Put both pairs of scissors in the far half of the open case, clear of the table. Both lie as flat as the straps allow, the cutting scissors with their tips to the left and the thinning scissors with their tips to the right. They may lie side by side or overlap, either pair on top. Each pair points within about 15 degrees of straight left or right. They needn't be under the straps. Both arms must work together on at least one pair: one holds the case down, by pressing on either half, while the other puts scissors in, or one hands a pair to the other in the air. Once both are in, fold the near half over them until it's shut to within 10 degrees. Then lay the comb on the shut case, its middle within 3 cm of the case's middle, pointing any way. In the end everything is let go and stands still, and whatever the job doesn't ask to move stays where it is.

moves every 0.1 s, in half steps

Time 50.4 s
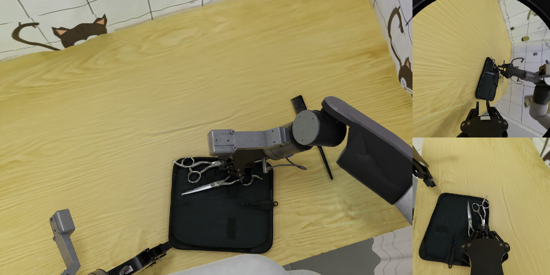C574 R507763310441581496492500600013e611706265 L480758265566561543551421534022e428699159

R500504498500500500486
R500502498498500500487
R500502498498500500487
R499500496
R499498494
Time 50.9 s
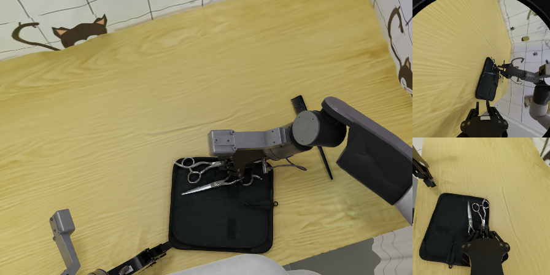C574 R507763310441581495492500600013e611706265 L480758265566561543551421534022e428699159

R498500491
R496500489
R496500489
R495502488
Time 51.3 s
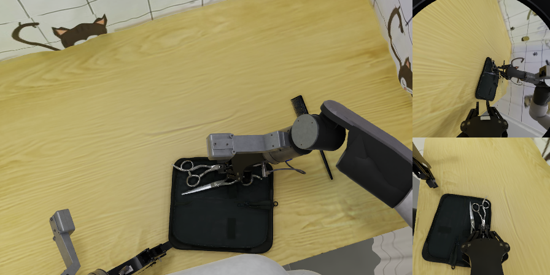C574 R507763308441581495492500600013e611706264 L480758265566561543551421534022e428699159

R497502493
R497502495
R499500496
R499500498
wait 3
R499504498
R499506498
R499504498500500500514
R500504498500500500507
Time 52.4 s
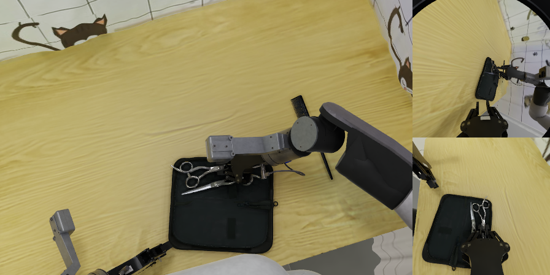C574 R506764307441580495492500600017e611706264 L480758265566561543551421534022e428699159

R500504498500500500505
hold
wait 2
R500486498
R500472498
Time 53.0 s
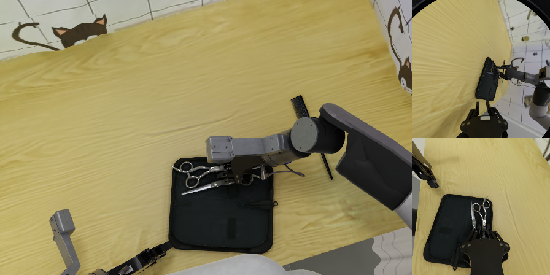C574 R507763307441581495492501600020e612705263 L480758265566561543551421534022e428699159

R519460488501498506500
R538458478500496510500
R557476466499496512479
R563490461499498512479
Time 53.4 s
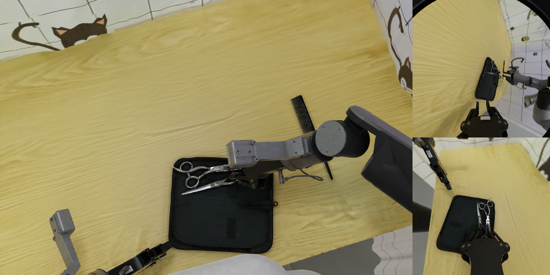C574 R513755302434575494490499599005e620698258 L480758265566561543551421534022e428699159

R545502474497500503489
R539508474497498503500
R535502475498498508500
R541510475499498506500
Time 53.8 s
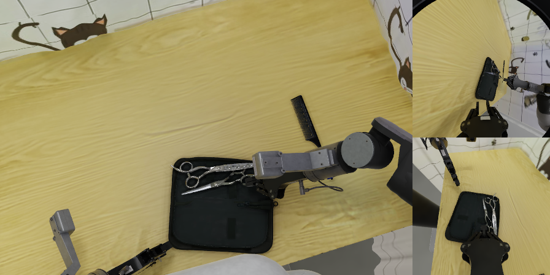C574 R521755297430571492488499599000e626690252 L480758265566561543551421534022e428699159

R527508482
R519514488498500501500
R514514491499500504500
R514516493
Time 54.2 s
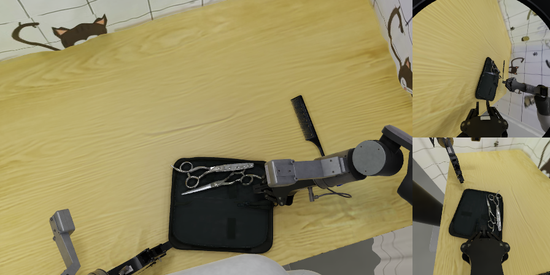C574 R524758295428569491488500599000e628687249 L480758265566561543551421534022e428699159

R512514495498500501500e499506485
R509510496499500504500e499508487
R507508497
R509510498
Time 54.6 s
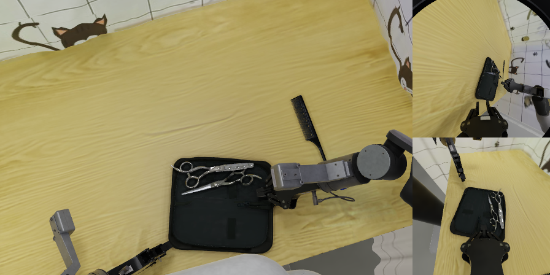C574 R526760293427568491487500599000e628687247 L480758265566561543551421534022e428699159

R509510498500498502500
R506506499
R504504499
hold
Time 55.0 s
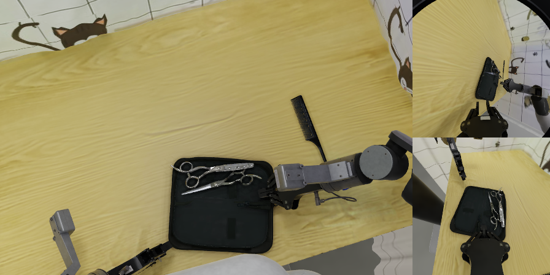C574 R527761293427567490487500599000e628687246 L480758265566561543551421534022e428699159

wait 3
R500504500
R500510502
R500510502500502502500
R500508502
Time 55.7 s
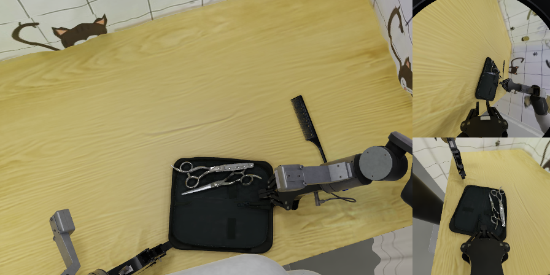C574 R527763293426567490487500599000e628688246 L480758265566561543551421534022e428699159

R500510502
R500510500
R498510501
R498510501
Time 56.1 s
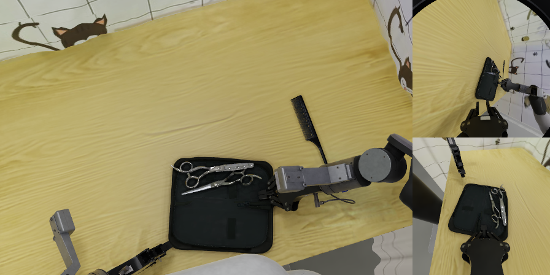C574 R527765293426567490487500599000e627690246 L480758265566561543551421534022e428699159

R497508503
R499506504
R499506504
R498508501
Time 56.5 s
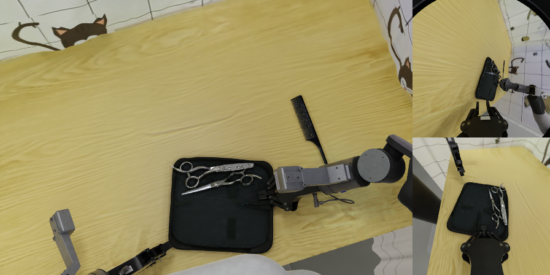C574 R527767293426567490487500599000e626691246 L480758265566561543551421534022e428699159

R498508501
R498508501
R500500500
R500500500
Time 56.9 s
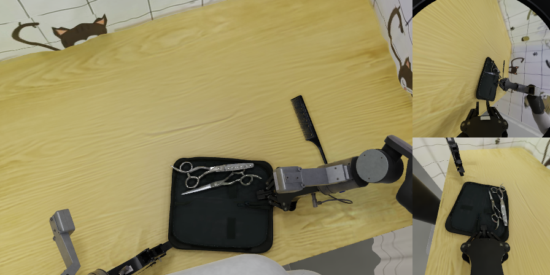C574 R527767294426566491487500599000e626691246 L480758265566561543551421534022e428699159

hold
hold
R500504500
R500510500
R500508500
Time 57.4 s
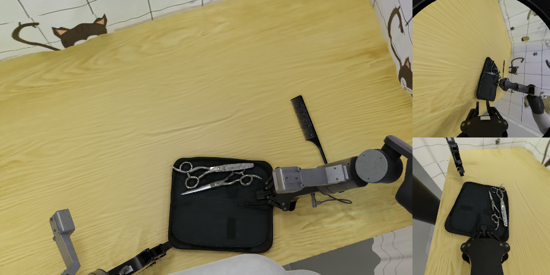C574 R526767294426566491487500599000e626692246 L480758265566561543551421534022e428699159

R502508500
R504508499
R504508499
R504508499
R504508499
R504508499
R504508499
R504508499
R504508499
R504508499
R504508499
R504508499 L505512505494494509516
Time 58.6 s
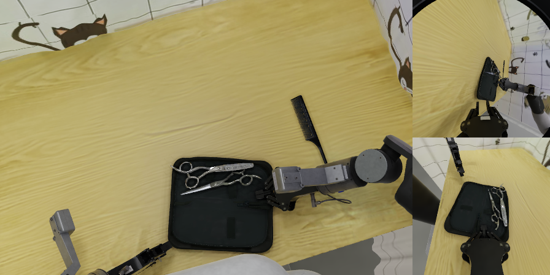C574 R526767294425566491487500599000e626692246 L480759265564563543552422535024e429700159

R504508499 L510522511488490518516
R504508499 L521516515488488518510
R504508499 L521516517488488516500
R504508499 L518512512494492507500
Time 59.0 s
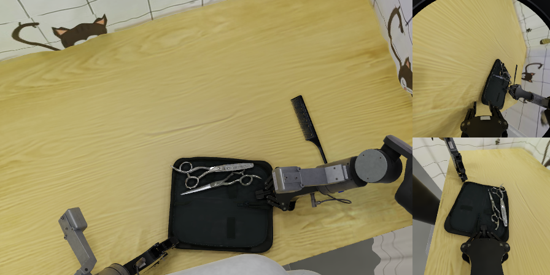C574 R526767294425566491487500599000e626692246 L482764267552575541558433547037e433705161

R504508499 L510508509
R504508499 L507508506
R504508499 L510508509
R504508499 L513502513
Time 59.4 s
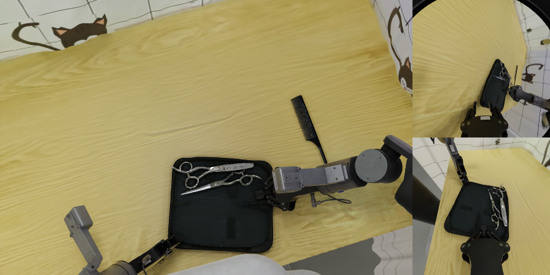C574 R526767294425566491487500599000e626692246 L484765268552574542558433547037e435707163

R504508499 L513500513
R504508499 L510494511
R504508499 L506490508
R504508499 L504480507505502495500
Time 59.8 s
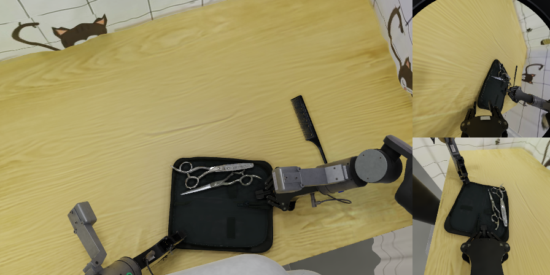C574 R526767294425566491487500599000e626692246 L486764270552574542558433547037e436708164

R504508499 L504472509511504490500
R504508499 L504468511512506484500
R504508499 L504470511512506482500
R504508499 L500472516512504482500
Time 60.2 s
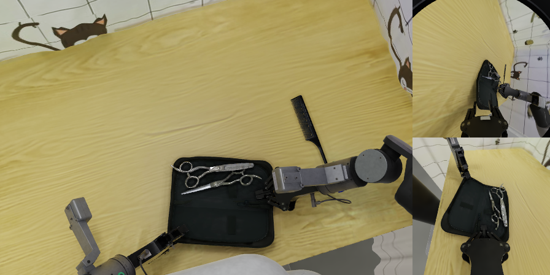C574 R526767294425566491487500599000e626692246 L487758272562564546551423538037e433707164

R504508499 L502472519512504482500
R504508499 L507474524509502490500
R504508499 L512476529
R504508499 L511482521
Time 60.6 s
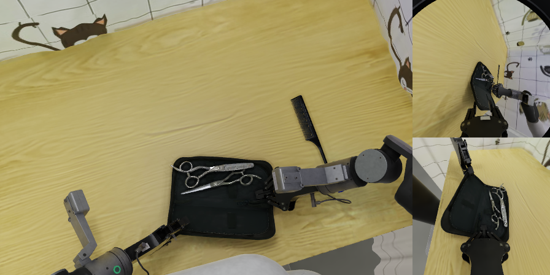C574 R526767294425566491487500599000e626692246 L488753276566558548547419534037e433709166

R504508499 L507486512
R504508499 L501496502
R504508499 L501496502
R504508499 L501496502
R504508499 L501496502
R504508499
R504508499
R504508499
R504508499
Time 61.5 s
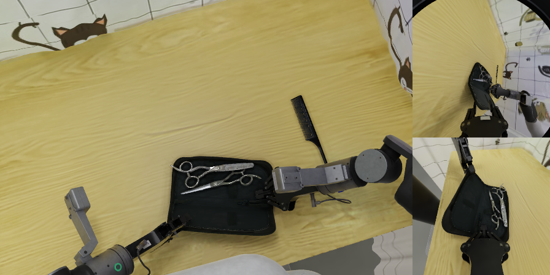C574 R526767294425566491487500599000e626692246 L489752277566557548547418534037e433709167

R504508499
R504508499
R508494500
R510480500
R518464502499514496500 L505492503500502500500
R524458502497528493500 L508482508502502499500
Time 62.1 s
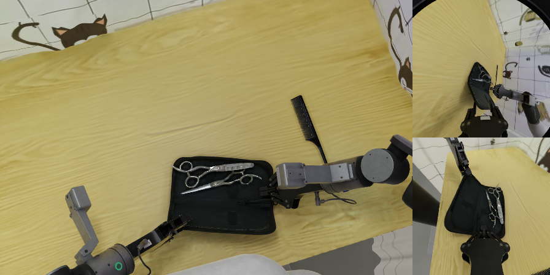C574 R528763295426568496495500600000e628687243 L489751277567557548546418533037e433710167

R534462494496532493500 L510474517
R539468493494532492500 L510474519
R542472496494532492500 L510472529
R541472499494534492500 L508470537
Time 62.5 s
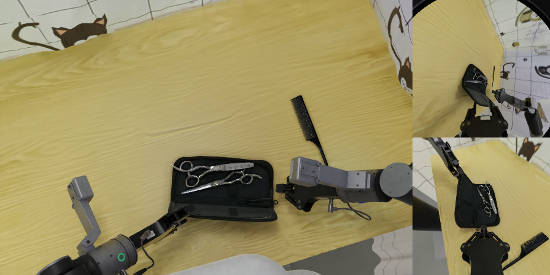C574 R536756296431572510519504598000e630680232 L491746282567557548546418533037e433713172

R544478506494536492500 L507476547
R544480512496534493500 L508484553499496504500
R545484519496534493533 L509496558496494507500
R544486523496536493533 L513498559496494507500
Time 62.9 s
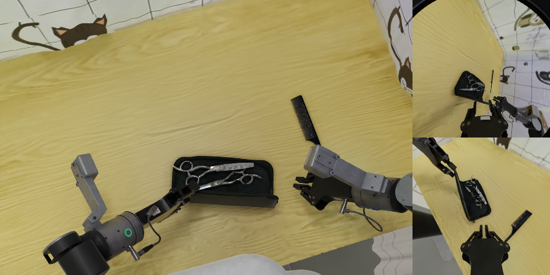C574 R546753299440577523543506590016e628679219 L493744292564560548548420536037e434720184

R541492528496536491525 L511508556494492509500
R538494531498534491507 L512512552494492509500
R532496538497532493500 L512518544494494509500
R529498544497534493500 L510522537491494510500
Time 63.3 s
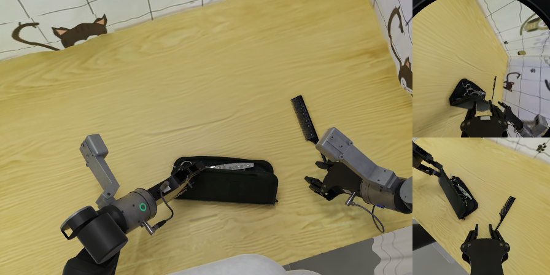C574 R554754305453582534564505577031e624683214 L495747301557567548551425543037e438724195

R524502547499534494500e472558496 L508526529491494510500
R518504545499532496500e467564502 L508524527492494508500e497504540
R507500530500520498500 L505516514495498505500e481498526
R504502528500518498500 L500514508497500505500
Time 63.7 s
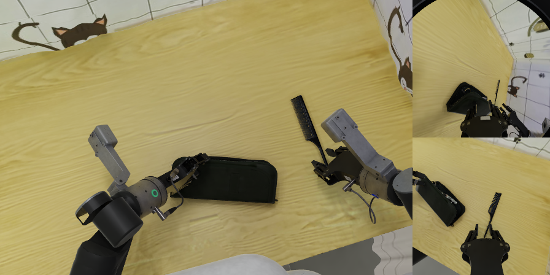C574 R559755312465584541578502563031e619692214 L497750305552571547553430548037e439726202

R508508529497520497500 L498518508497498505500
R503506530499520498500e483538521 L500516508497496505500
R499502522500512498500e494518515 L501510504e483496512
R497506512500508500500 L500504500e475492511
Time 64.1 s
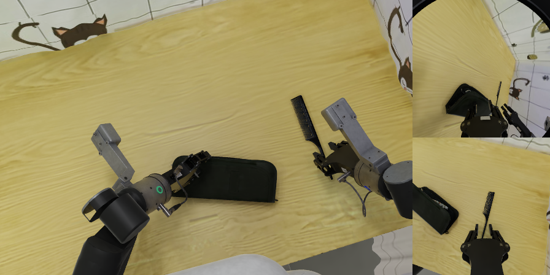C574 R560757316471586543585501553031e616699216 L497752307550573547553431550037e438726205

R501510513500510498500 L494506499
R500510510499510498500 L496504499
R498508510498510500500 L498504500
R500506510500510500500e498508510 L496504499e478492507
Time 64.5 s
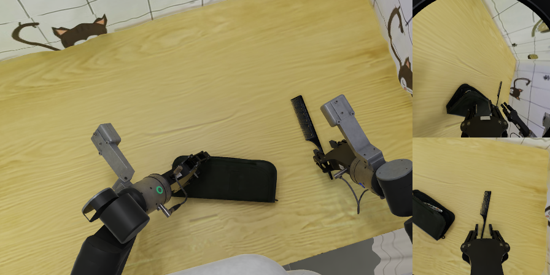C574 R561759317476586544588501547031e613703217 L498752307550573547553431550037e436725205

R498508510500508500500e502504511 L496504499e473490510
R500510508499506498500 L492506500
R499506506 L496504501
R497500503 L496504499
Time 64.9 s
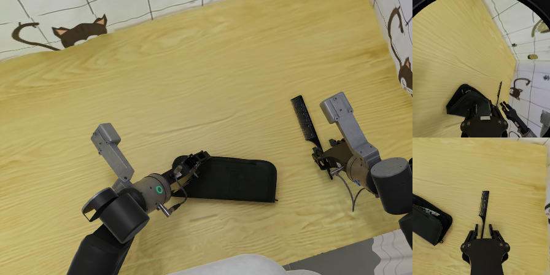C574 R561761319479587545590500543031e612704218 L497752307550573547554432550037e433724206

L496504499
L496504499
L496504499
L496504499
L496504499
L498504500
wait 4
L498506500
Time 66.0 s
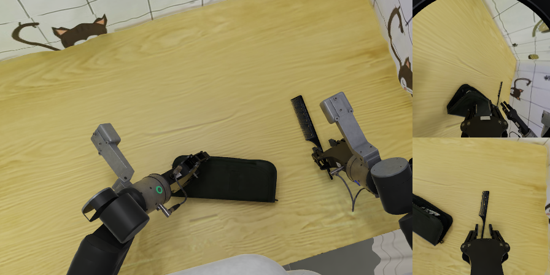C574 R561761319478587545590500543031e612704218 L497753307550573547554432550037e433724206

L498510500
L498514500
L500516498
L500516498e483494502
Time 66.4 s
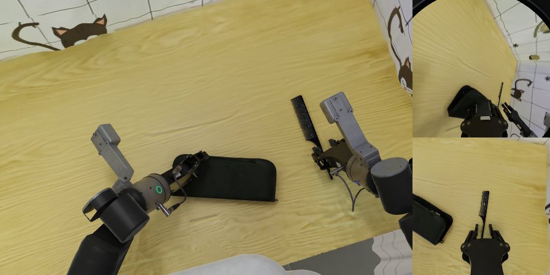C574 R561761319478587545590500543031e612704218 L497755307550573547553432550037e433724206

L500516498e481492504
L496514499
L498512500
L498514500
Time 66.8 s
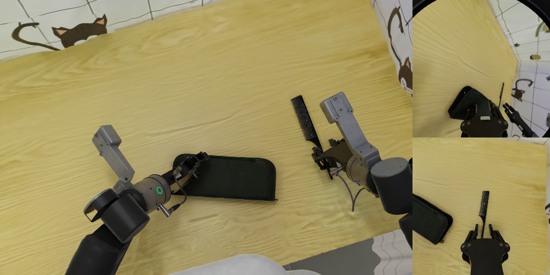C574 R561761319479587545590500543031e612704218 L497757308550573547553431549037e430723206

L499518498
L500500500500500500500
L500500500
hold
